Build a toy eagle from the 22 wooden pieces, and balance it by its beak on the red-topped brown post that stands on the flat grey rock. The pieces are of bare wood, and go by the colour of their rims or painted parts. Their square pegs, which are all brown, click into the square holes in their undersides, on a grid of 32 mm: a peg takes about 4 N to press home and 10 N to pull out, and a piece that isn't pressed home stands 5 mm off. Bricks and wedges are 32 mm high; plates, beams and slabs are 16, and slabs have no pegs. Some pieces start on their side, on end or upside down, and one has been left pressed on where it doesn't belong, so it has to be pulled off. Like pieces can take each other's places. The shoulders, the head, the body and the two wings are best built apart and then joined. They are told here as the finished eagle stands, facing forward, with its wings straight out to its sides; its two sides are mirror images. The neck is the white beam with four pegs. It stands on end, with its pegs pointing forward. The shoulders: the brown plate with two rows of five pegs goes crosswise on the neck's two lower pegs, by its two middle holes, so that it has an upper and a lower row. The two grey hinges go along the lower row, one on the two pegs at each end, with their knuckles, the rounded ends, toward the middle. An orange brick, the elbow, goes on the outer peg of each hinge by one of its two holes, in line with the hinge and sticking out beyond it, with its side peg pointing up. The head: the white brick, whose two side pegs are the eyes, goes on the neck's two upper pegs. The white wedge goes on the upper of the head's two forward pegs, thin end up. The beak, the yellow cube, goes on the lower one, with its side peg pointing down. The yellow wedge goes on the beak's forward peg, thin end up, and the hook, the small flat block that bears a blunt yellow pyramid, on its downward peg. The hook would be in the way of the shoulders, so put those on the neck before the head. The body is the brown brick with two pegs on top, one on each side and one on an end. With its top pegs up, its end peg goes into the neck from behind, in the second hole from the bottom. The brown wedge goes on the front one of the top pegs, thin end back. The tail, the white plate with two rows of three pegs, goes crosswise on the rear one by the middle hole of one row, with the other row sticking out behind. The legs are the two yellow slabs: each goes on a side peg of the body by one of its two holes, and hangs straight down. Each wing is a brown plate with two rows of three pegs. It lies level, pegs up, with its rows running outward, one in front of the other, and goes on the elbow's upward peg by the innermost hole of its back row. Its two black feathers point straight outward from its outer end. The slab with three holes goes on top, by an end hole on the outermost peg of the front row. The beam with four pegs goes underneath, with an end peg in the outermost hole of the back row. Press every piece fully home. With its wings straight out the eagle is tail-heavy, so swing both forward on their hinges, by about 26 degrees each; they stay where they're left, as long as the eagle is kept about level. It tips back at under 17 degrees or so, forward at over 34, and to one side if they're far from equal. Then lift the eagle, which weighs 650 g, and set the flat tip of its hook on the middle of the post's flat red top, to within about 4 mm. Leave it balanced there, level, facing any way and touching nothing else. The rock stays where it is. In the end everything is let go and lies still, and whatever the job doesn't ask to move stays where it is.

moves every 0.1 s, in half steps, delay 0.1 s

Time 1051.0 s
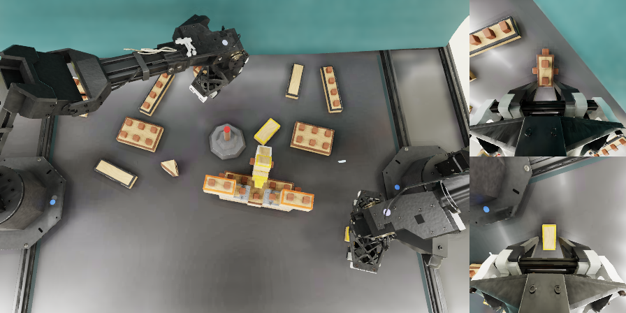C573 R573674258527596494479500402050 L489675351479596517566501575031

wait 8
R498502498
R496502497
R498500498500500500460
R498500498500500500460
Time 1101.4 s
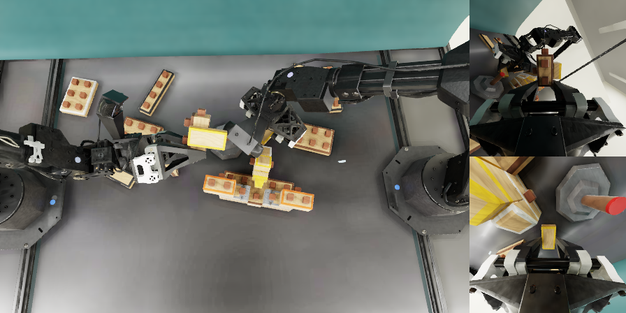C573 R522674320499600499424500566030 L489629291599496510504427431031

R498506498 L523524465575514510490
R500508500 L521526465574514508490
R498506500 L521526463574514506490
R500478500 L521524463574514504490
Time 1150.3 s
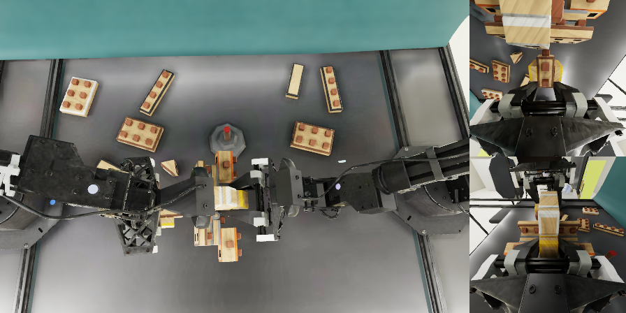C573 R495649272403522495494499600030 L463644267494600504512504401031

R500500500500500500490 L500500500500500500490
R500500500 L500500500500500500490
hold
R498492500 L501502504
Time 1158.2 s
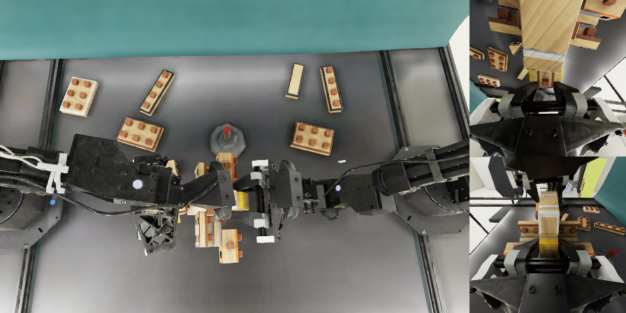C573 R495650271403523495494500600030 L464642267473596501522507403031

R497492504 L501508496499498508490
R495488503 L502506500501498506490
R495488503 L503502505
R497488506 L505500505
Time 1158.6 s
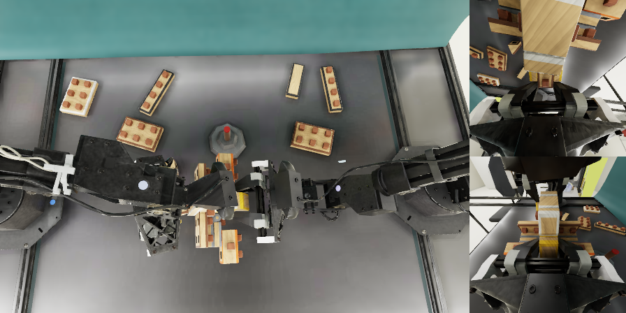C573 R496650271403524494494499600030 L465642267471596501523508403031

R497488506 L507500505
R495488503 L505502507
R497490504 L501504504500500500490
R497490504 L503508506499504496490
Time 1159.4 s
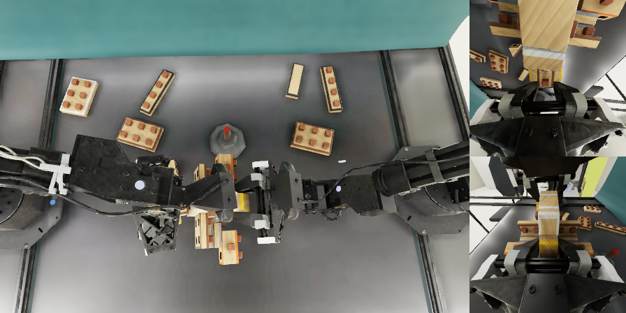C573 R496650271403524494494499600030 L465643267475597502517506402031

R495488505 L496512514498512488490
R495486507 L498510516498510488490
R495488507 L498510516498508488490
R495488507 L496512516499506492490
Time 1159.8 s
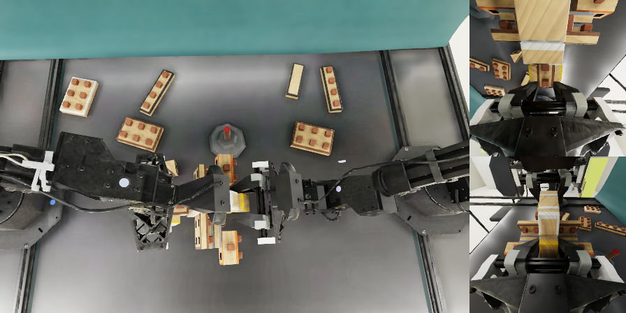C573 R496650271403524494493499600030 L465644268483598502511504401031

R495488507 L496512518499504496490
R497492508 L498508518
R495486509 L496508516
R495486509 L494510515
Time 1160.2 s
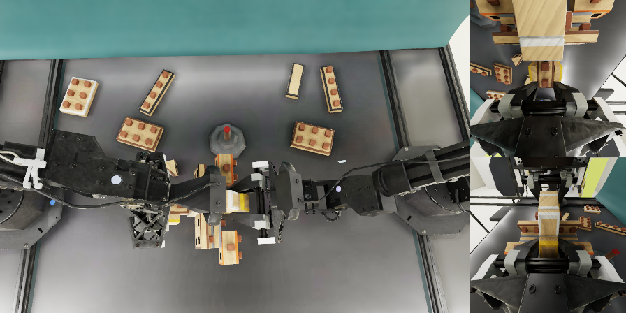C573 R496650271403524494494499600030 L465645269487599502507503400031

R495486507 L494508515
R495488507 L494508513
R495488507 L494508513
R495488507 L500500500500500500490
R495488505 L500500500
R497490508
R495488507
R495488507
R497490506
R495488507
R495486507
R495486507
R495488505
R495486507
R495488507
R495488507 L504502503
R495488507 L506502501
R493486507 L508504501500498498490
R491482507499502506490 L512504502
R491480507499502506490 L514506504501496496490
R489478509499502508490 L518504502501496494490
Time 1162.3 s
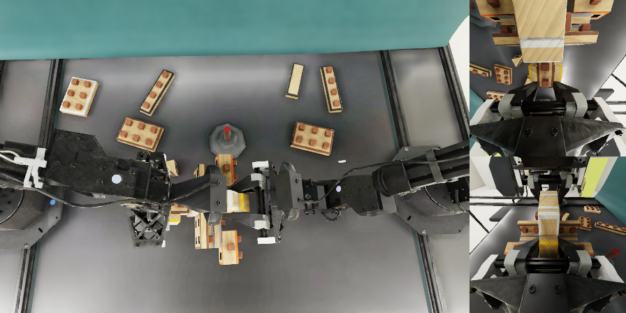C573 R496650271403524494494499600030 L466645269487599502507502400031

R489476509499502508490 L516502500503494494490
R489478509499502508490 L510504499503492494490
R490476511497502508490 L512504502501496492490
R489476509499502508490 L513506506499502490490
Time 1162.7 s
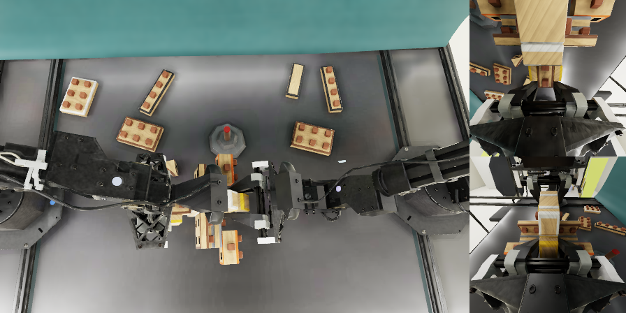C573 R496650271403524494493499600030 L466645269488599502510503401031

R500500500500500500490 L500500500500500500490
R500500500 L500500500
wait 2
R500500502 L500500502
R500500502 L498500500
R500500500500500500490
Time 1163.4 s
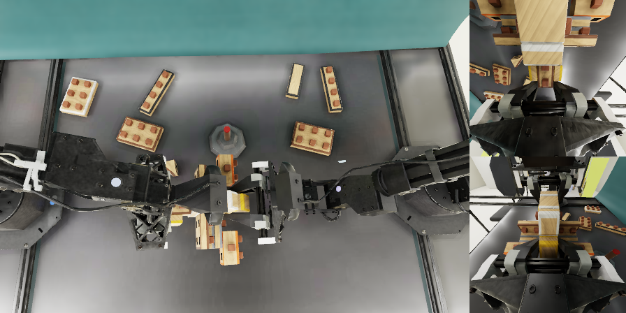C573 R496650271403524493493499600030 L466646269489599502510503401031

R502502500 L496500499500500500490
R504508501 L496500499
R504506501 L492500497500502502490
R504506501500500498490 L492502497
R506506499 L490500501
R504506499501500496490 L490502499
R506510499 L490502499501502504490
R506508499 L486502496
R506508501 L486500496
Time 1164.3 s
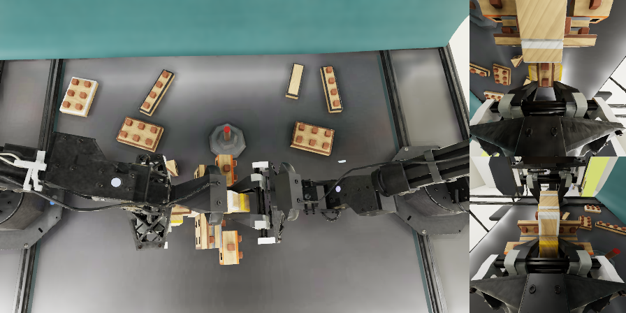C573 R496651271403524494493499600030 L466646269489599502510503401031

R508512499 L484502496
R508510497 L484500496499502506490
R508512497 L484502496
R500500500500500500490 L500500500500500500490
L500500500
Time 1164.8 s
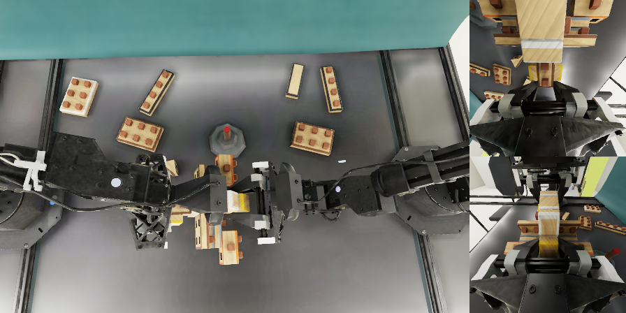C573 R496651271403524494493499600030 L466646269489599502510503401031

hold
hold
L498498500500500500514
L498500500500500500513
L498500500500500502511
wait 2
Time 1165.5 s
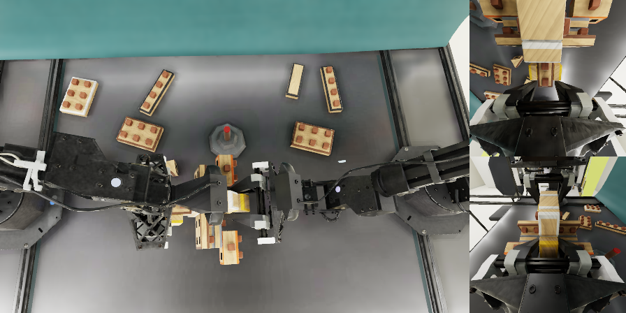C573 R496651271403524494493499600030 L466645269490599502510503401042

L496502499
L500470500
L502442500
L504394499
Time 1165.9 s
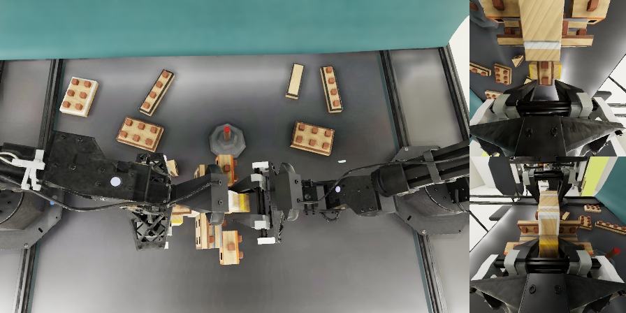C573 R496651271403524494493499600030 L467643269489599502510503401042

L508360497
L486388541500486498500
L464432584500474498500
L441484623500458500500
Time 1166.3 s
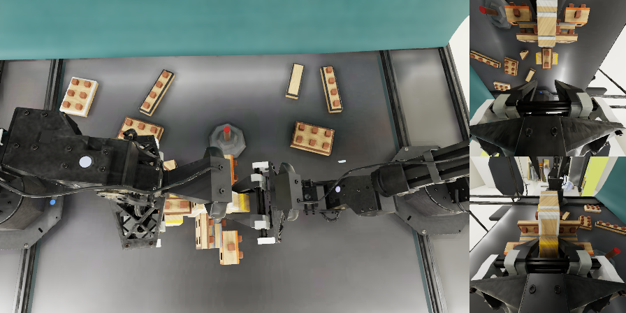C573 R496651271403524494493499600030 L466623273490599501515503401042

L425512637500452502500
L406532626499452504500
L395538617499452504500
R500472500 L388542598499452504500
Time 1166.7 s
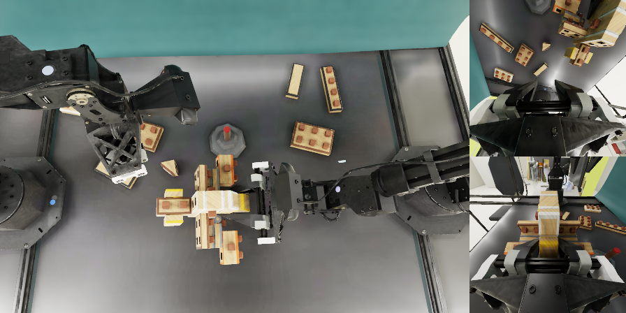C573 R496651271403524494493499600030 L453624296491600498543502410042

R500442502 L383548585499454504500
R494412503503500496490 L406552556499464504500
R485396506507500491490 L429556535497474504500
R471410506512498485490 L460558509497486504500
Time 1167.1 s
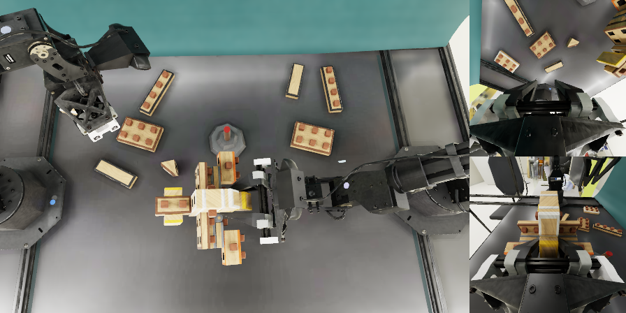C573 R496644271404529494493497600030 L438630307492600497562503421042

R463428505514496484490 L480558495497494506500
R459472506516492474490 L491550491497498504500
R455496506513490467490 L494544487495498505500
R459520503511486461490 L493536489495500505500
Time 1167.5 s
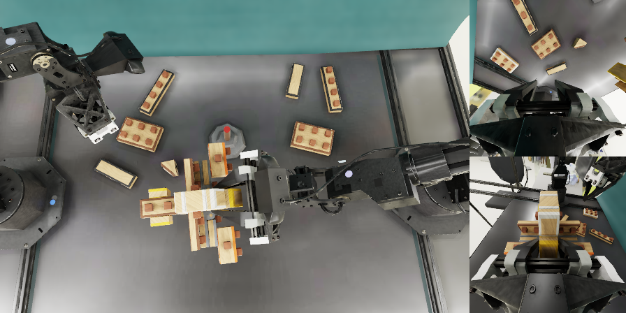C573 R492637271410543493487488598030 L436637308493600497565503424042

R464534501512482459490 L493532489495498507500
R479538493510474459490 L493526491497500508500
R492536485506472458490 L493522491497500508500
R494524473497466461490 L491518493497500506500
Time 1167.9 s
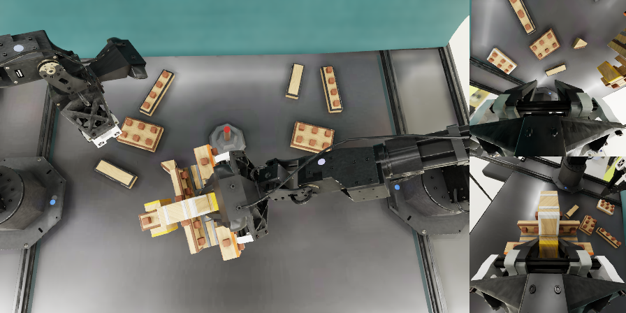C573 R488644270426566486469485594030 L436639307493600497565502424042

R488512466496460467490 L491518495497500506500
R490500458489454474490 L489516494497498508500
R492490456487452478490 L491516495495498505500
R494478453482452483490 L491516495495498507500
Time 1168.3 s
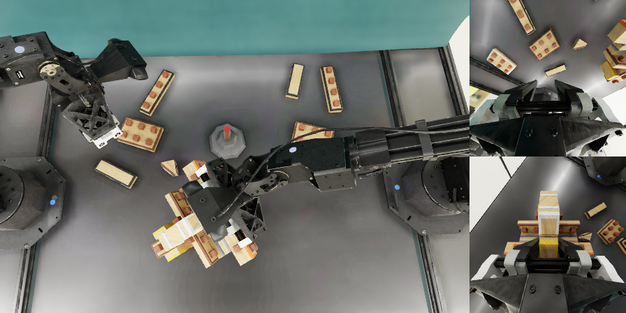C573 R489649263447579469443494582030 L436639307493600497565502424042

R496470453480450487490 L491516495497500506500
R498460453476450495490 L489516494497500508500
R502454458474450496490 L491514495497500506500
R503448462472450500490 L489516494495500507500
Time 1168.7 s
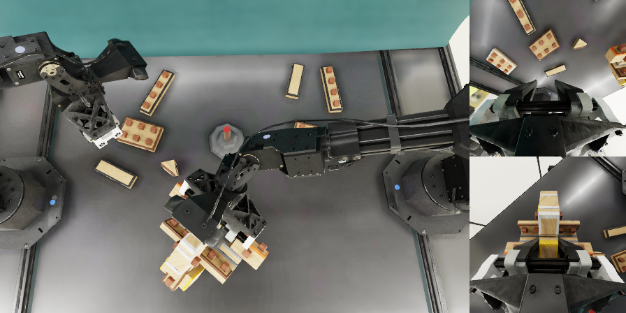C573 R489647256466578447420506560030 L436639307493600497565502424042

R505442464471450504490 L489516494495500507500
R509438467469450508490 L489516494497498506500
R510434469468450512490 L490514497497498506500
R513440478466452514490 L489514494497500506500
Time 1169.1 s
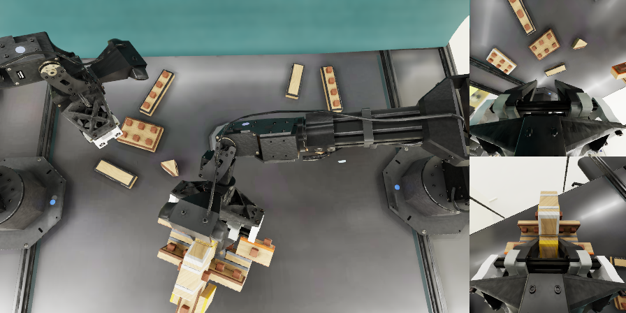C573 R491641250484569429405510531030 L436640307493600497565502424042

R517448482464452513490 L490514497497500506500
R516478486466456515490 L489516494497500506500
R515508496468462516490 L489514494497500506500
R508548497477478509490 L491514495497500506500
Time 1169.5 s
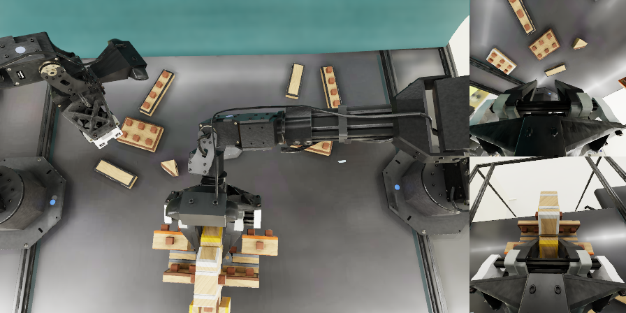C573 R494638247501556417400504501030 L436640307493600497565502424042

R502574502486490502490 L491514495497500506500
R499580504490498499490 L491512495497500506500
R501580504492500499490 L489514494495500505500
R501558506492500499490 L491514495497500506500
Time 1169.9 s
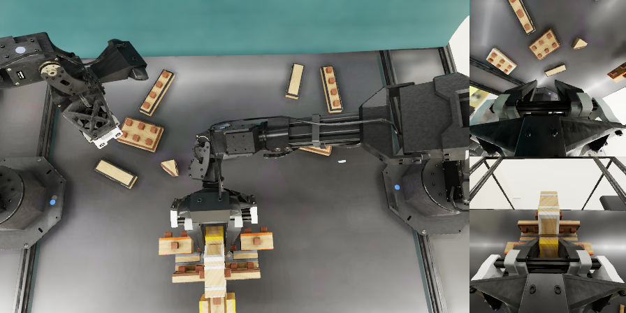C573 R494655248505552415400500494030 L436640307493600497565502424042

R501540510492500497490 L491514495497498506500
R499522508490500497490 L491512495497500506500
R499512508490500499490 L491514495497500506500
R497500504492500501490 L491512495497498506500
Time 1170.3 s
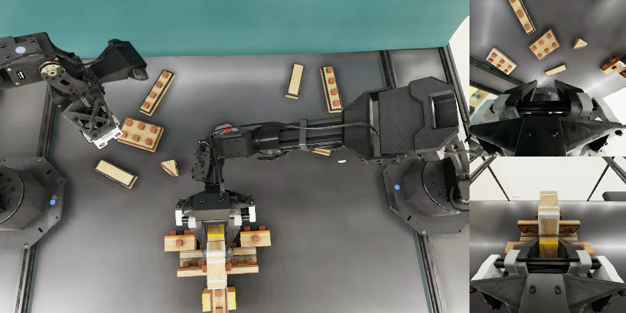C573 R494663250506551414400501494030 L436640307493600497565502424042

R499500504494500499490 L491512495497500506500
R500494500494500499490 L489514492495500505500
R500494502 L491514495495500505500
R500496500494500497490 L491512495497500506500
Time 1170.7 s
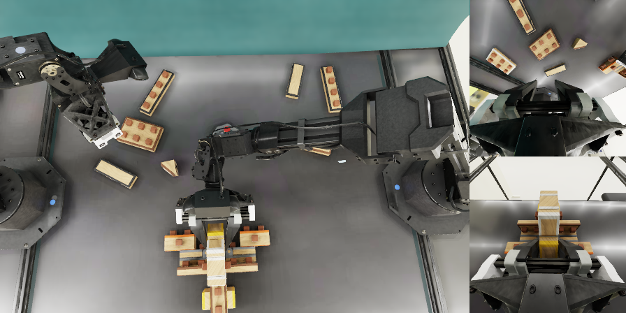C573 R494664250505550414400500494030 L436640307493600497565502424042

R498496502 L491514495497500506500
R500494502 L491514495497498506500
R500494500 L491514495497500506500
R500496500 L491514495497500506500
R502494500 L489514494495500505500
R502494500 L491512495497500506500
R500494502 L490512497497498506500
L491514495497498506500
R500494502 L491514495497500506500
R500494500 L491514495497500506500
R500494500 L491514495497500506500
R500496502 L490514497497498506500
R498496502 L488514496497500506500
R499494504 L491514495495500505500
R500496500 L491512495497500506500
R500494502 L489514494497500508500
R500496502 L489514494497500508500
R500496500 L491514495497500506500
R500494500 L493512495495500505500
R497494504 L491514495497500506500
R499498504 L493512495
R499496504 L491514495497500506500
R498492502 L491514495495500505500
R498494502 L491512495497500506500
R498494502 L491514495497498506500
R500494502 L491512495497500506500
R498494502498502500521 L491514495495500505500
R497494504498502500521 L491514495497500506500
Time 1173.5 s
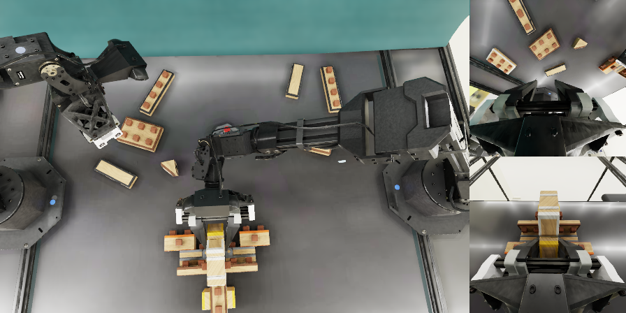C573 R494664250506549413400500494031 L436640307493600497565502424042

R500496502498500500518 L491514495497500506500
R500494502 L490512497497498506500
R500494498 L489516494497500508500
R504496499 L491514495497500506500
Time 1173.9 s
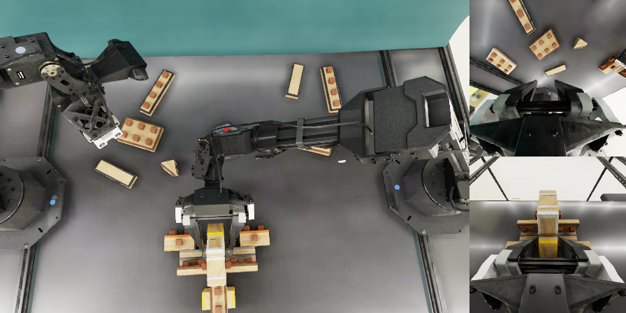C573 R493663250505549413400500494050 L436640307493600497565502424042

R503494496 L491514495497500506500
R501476524 L476510511495490505500
R500456546 L462508529495480505500
R496424586 L432502555497462506500
R493394614 L412498569497450504500
R488412591515516490500 L394496568495444505500
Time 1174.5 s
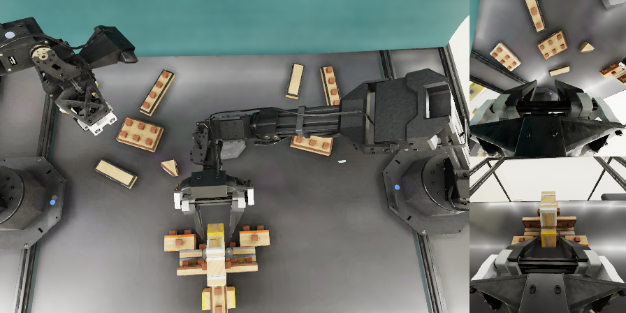C573 R493658259506548412400502494050 L430639314493600496575502434042

R484444558532532476500 L387498561495444505500
R480484532543544469500 L380498548493444505500
R475506521546548470500 L379498540494444503500
R472514528546556476500 L378498524494444503500
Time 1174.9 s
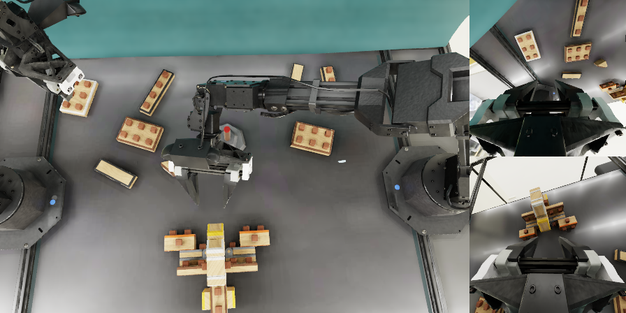C573 R490652272498563422404519518050 L412636326495600494593502463042

R471516534545560478500 L379498516495444503500
R470508542542564486500 L379498502494444503500
R465498548542568492500 L380500494494444501500
R463484547536570499500 L389502483492446501500
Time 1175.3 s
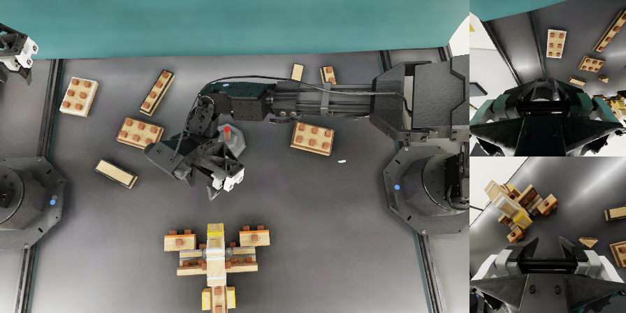C573 R483657281481584450428523565050 L389633330498600493600502501042

R459474551533572507500 L403502475492452501500
R457468547528568516500 L431516474492464501500
R456468544523564523500 L453530475492474499500
R465492534515546522500 L480542483494486499500
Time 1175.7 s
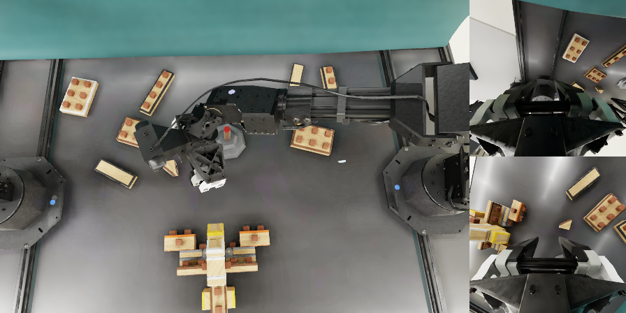C573 R477656289464590475460510591050 L376632328499600492597503523042

R474520525510528517500 L498546488494494499500
R486534514507512511500 L506546489494498499500
R490540511503504506500 L509540491494498499500
R493542505 L510536489492498499500
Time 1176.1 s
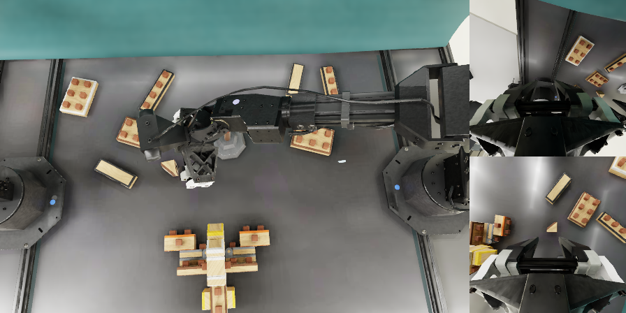C573 R472658294452587487477502597050 L375637327500600493596502526042

R495534507 L505530493492498499500
R497522508 L503524490492498499500
R499520508 L503520490492500499500
R501510508 L504518488492500499500
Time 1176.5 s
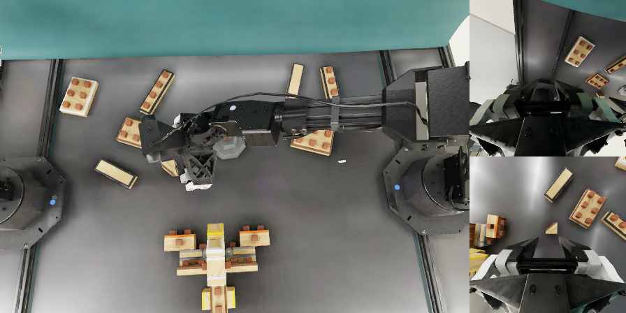C573 R471664294452587486476502597050 L376639328500600493596502527042

R501506504 L504518488492500499500
R501502504 L502518488490500499500
R501504504 L502516488492500499500
R502502502 L502516488492500499500
R501504504 L502516488492500499500
R502504502 L502516488492498499500
R502504502 L502516488492498499500
R501504504 L502516488492500499500
R502502502 L502516488492500499500
L502516488492500499500
L502516488492500499500
L502518488492498499500
R502502502 L502516488492500499500
L502516488492500499500
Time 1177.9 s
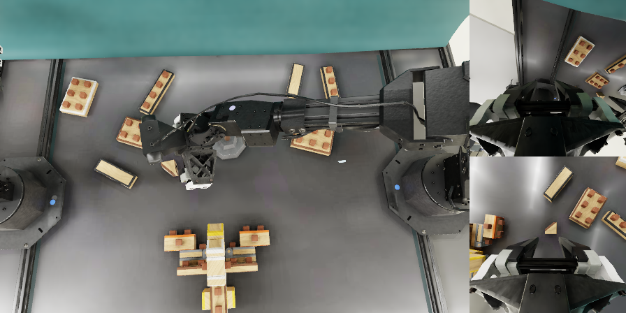C573 R471665295452587486477502597050 L376639328500600493596502526042

L502516488492498499500
R504502503 L502516488492500499500
L500516488492500499500
R498496500 L500516488492500499500
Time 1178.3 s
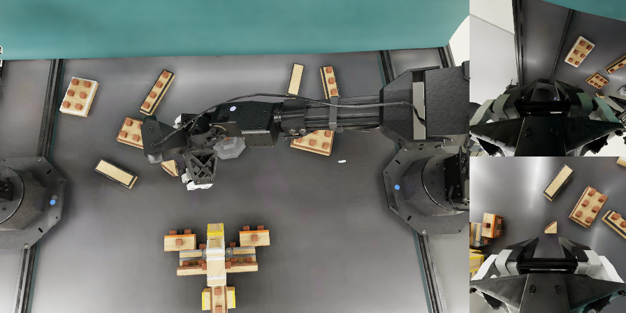C573 R472665295452587487476502597050 L376639328500600493596502527042

R498496502 L501516490492498499500
L500514488492498499500
L502516488492500499500
R498496502 L502516488492500499500
R498496502 L502516488492500499500
L499514490492500499500
R496496497 L500516486492498499500
R492506501 L502516486492498499500
R484512500 L500516488492498501500
R480518501 L499516490492500499500
R478516499 L502516488492500499500
R478518501502502502500 L502514488492500499500
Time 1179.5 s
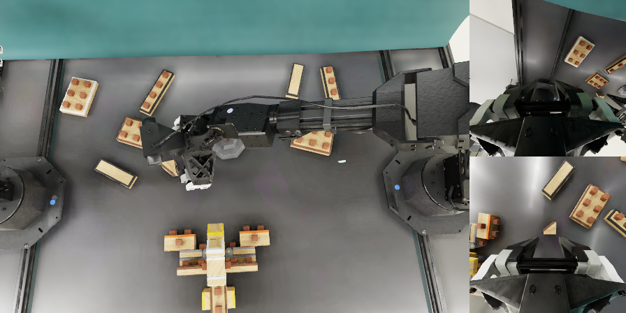C573 R471668295453587487476502597050 L376639327500600493596502527042

R474516498 L499514490492500499500
R478516495 L500514488492500499500
R481514491 L502516488492500499500
R485508492 L499514490492500501500
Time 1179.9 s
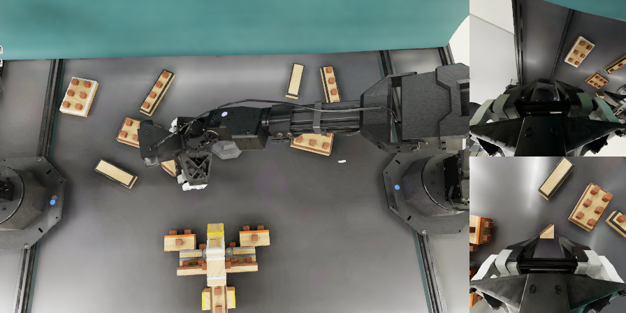C573 R468672296452587488477500597050 L376639327500600493596502527042

R485502488 L499516490492500499500
R487500488 L502514488492500499500
R487494488 L500516488492500499500
R491496489500500502460 L501516490492500499500
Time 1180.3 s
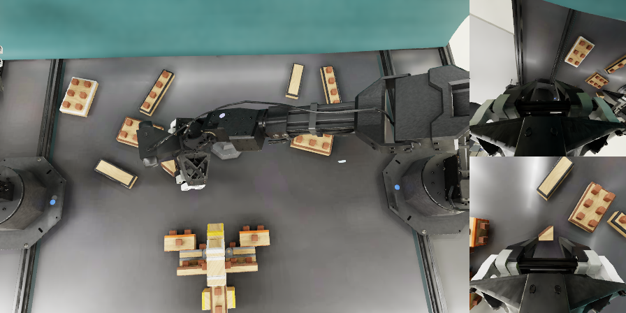C573 R467674297452587489477500597050 L376639327500600493596502527042

R490494486500500502460 L499514490492500499500
R491494491498500502464 L501514490492500499500
R490492486498498502471 L500516488492500501500
R493496489498498502471 L499516490492500499500
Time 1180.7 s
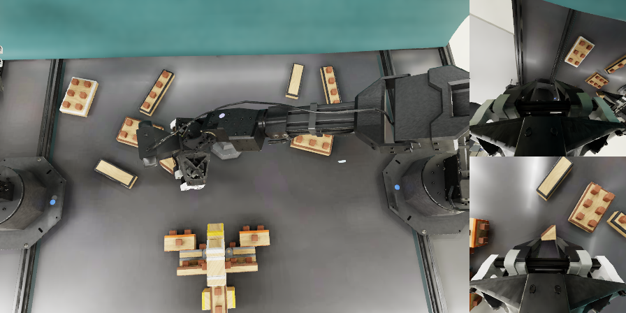C573 R467674297452587489478500597030 L376639327500600493596502527042

R491494489500498502471 L502516488492500499500
R491494491 L502514488492498499500
R493496491 L502516488492500499500
R491496489 L499516490492500499500
R493494491 L500516488492500499500
R493494489 L500516488492500501500
R491494489 L500514488492498499500
R493496491 L502516488492500499500
R493496489 L499514490492500499500
R493496489 L499514490492500499500
R493494489 L502514488492500499500
R495498489 L500516488492500499500
R493496489 L499516490492500499500
R491494489 L501514490492500499500
R492494487 L502514488492500499500
R492496487 L500516488492500499500
R491494489 L499516490492500499500
R493496489 L500516488492498499500
R493496491 L500516488492500499500
R497496494 L499514490492500501500
R495496489 L499514490492498499500
R495498493 L502514488492500499500
R495494493 L502516488492500499500
R495496493 L499514492492500501500
R495494493 L499514490492500501500
R495494491 L500516488492500499500
R493458495499506508490 L522510503496500499500
R487418494500510514490 L544504516502502498500
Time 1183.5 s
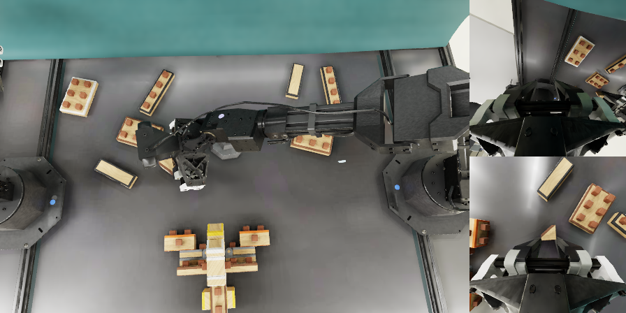C573 R467674296452587489478500597030 L376639327500600492596502527042

R483370494501524538490 L586492534511506495508
R480338495502536561490 L617482546517508492508
R492332485498536576490 L638474539517510490505
R503340480493530582490 L644472528516512488500
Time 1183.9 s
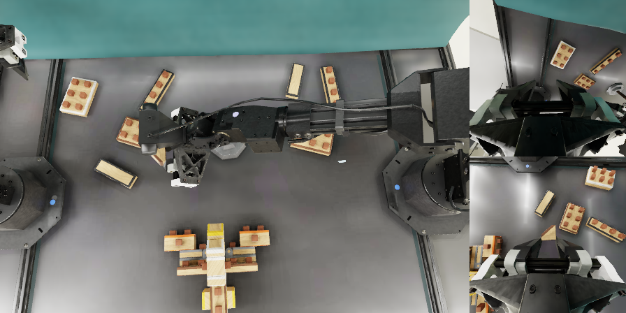C573 R464655297432574499496498600030 L392636333502600501597497524050

R528356474487524581490 L646470510514510484500
R546364474481520580490 L645470500513510482500
R565380466479510578490 L644472481509510479500
R575398466478506576490 L643470469507510481500
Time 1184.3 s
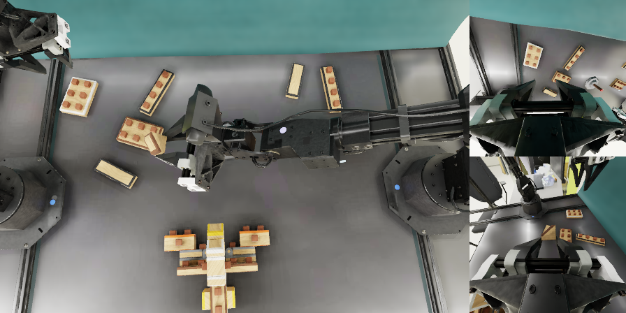C573 R470629294405529509512512599030 L420629335515598513597483517050

R562450476482502556490 L637468456503510478500
R545498484489498535490 L635468444501510478500
R525532497496498516490 L628468433499510478500
R511554506 L621468424497510477500
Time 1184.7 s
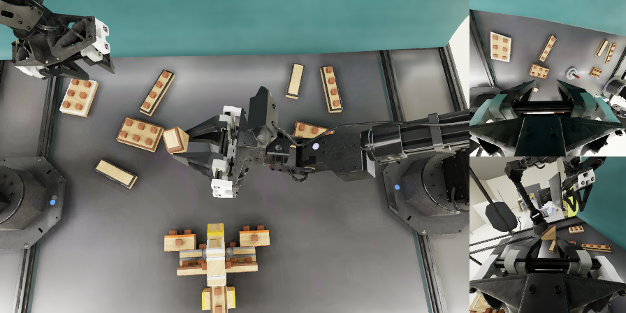C573 R478623291400502508509523597030 L444622325530594514594469511050

R505556507 L613468410493510479500
R502546512 L606466401491510479500
R503536510 L595470398489512480500
R503530506 L587470397488512482500
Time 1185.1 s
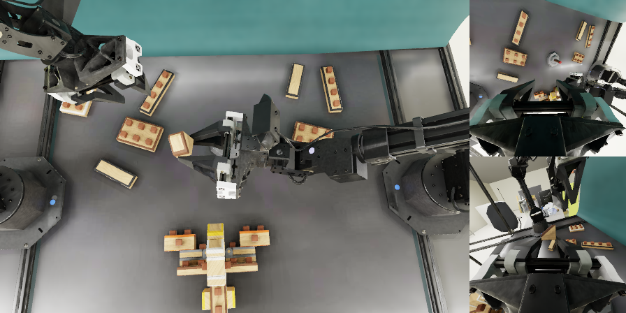C573 R479628292400502508508522597030 L461615311542590509590457508050

R504524503 L565502426491508489500
R504518503 L549532452495506495500
R503516505 L529548478
R501520504 L516558486
